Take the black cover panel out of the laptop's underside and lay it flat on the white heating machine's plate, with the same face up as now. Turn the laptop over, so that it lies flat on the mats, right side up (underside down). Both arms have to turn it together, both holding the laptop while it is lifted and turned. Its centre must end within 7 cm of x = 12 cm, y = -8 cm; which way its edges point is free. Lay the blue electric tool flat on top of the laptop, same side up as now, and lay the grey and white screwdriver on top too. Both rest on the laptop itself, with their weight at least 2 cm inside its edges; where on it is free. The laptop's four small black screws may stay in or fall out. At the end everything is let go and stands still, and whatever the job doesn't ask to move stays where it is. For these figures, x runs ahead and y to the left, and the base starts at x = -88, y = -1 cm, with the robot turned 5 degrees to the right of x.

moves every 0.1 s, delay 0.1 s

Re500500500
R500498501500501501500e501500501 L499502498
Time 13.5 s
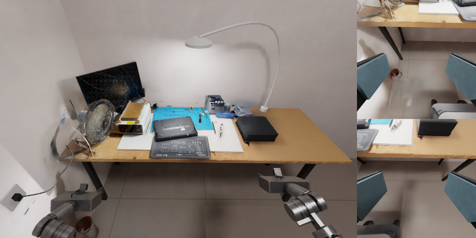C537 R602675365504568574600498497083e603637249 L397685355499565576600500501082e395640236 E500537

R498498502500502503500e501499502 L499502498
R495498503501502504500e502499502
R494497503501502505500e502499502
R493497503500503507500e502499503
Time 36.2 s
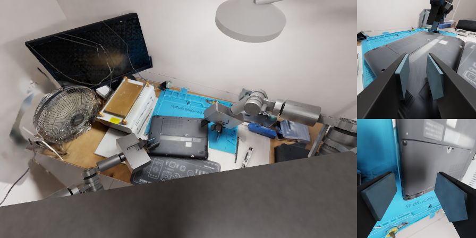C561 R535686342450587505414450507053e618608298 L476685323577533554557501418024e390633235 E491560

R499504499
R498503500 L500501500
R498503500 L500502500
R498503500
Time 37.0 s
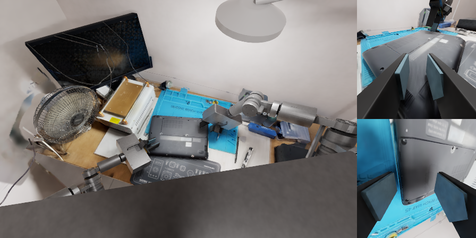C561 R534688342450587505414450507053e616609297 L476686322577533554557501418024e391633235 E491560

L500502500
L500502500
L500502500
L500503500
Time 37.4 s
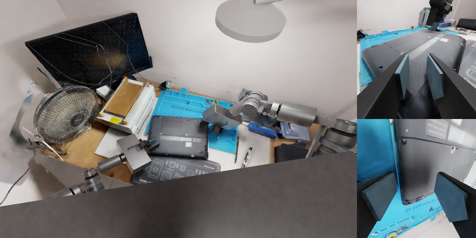C561 R534688342450587505414450507053e616609297 L476687322577533554557501418024e391633235 E491560

L500503500
L500503500
L500503500
L500502500
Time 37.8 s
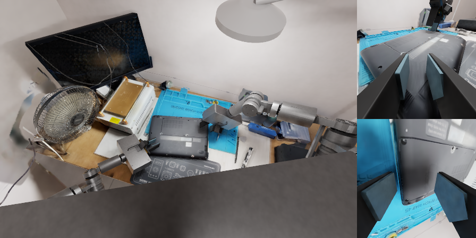C561 R534688342450587504414450507053e616609297 L477687323578532554557500418024e392633235 E491560

hold
hold
hold
R499501499
R499501498
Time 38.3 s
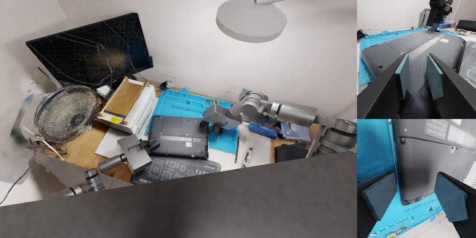C561 R534688342450586504414450507053e616609297 L477687323578532554557500418024e392633235 E491560

R499501497
R499501497
hold
hold
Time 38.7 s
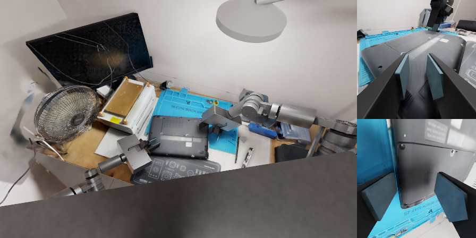C561 R534688340450586504414450507053e616609297 L477687323578532554557500418024e392633235 E491560

hold
hold
hold
R501499500
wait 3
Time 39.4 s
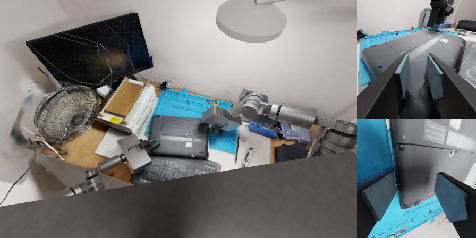C561 R534688340450586504414450507053e616609297 L477687323578532554557500418024e392633235 E491560

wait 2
R500499500500500500466
R500499500500500500466
R501500501500500500480
R498499500500500501494
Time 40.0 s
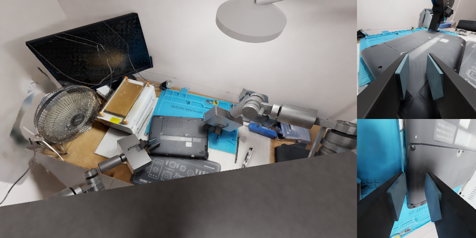C561 R536690340452587504413451508024e617609297 L477687323578532554557500418024e392633235 E491560

R498499500
hold
R498499499
R498499500
hold
R498499500
R498497499
R498496499
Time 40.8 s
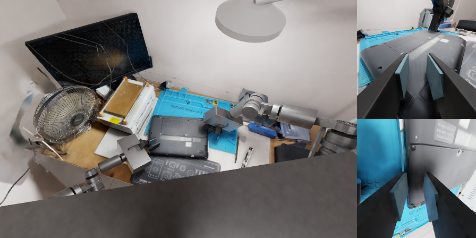C561 R536689340451587504413451507022e617609297 L477687323578532554557500418024e392633235 E491560

R498495500
R498495500
R498495500
R498496500
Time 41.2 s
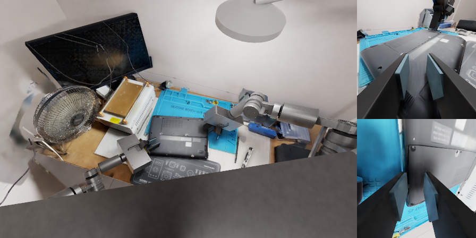C561 R536688340451587504413451507022e617609297 L477687323578532554557500418024e392633235 E491560

R497496500
R497495500
R501497500
R504499500500499501500
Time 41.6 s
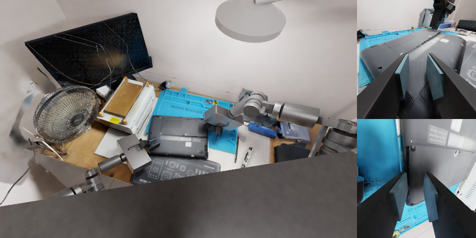C561 R536687340451587504413451508022e618609297 L477687323578532554557500418024e392633235 E491560

R503499500
R503500500500500502504
R504500500500500502505
R505500500
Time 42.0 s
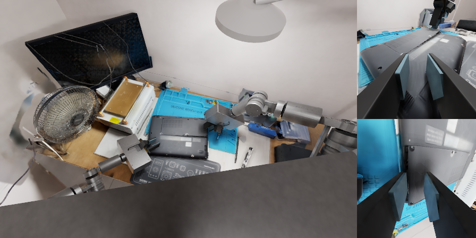C561 R536686340448585504415448507025e619608296 L477687323578532554557500418024e392633235 E491560

R503501500
R502501500501500503500
R502501500501500506500
R503503500500500505500
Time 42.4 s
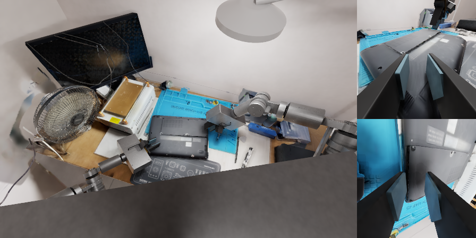C561 R537686340444583504417444506025e621609295 L477687323578532554557500418024e392633235 E491560

R503502500500501504500
R501501500500501505500
R501502499500500506500
R501503500500500507500
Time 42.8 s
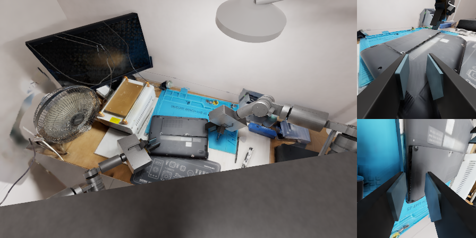C561 R538687340438578505422438506025e623610292 L477687323578532554557500418024e392633235 E491560

R501503500500500507500
R501502500500500506500
R501502500500500506500
R501502500501501506500
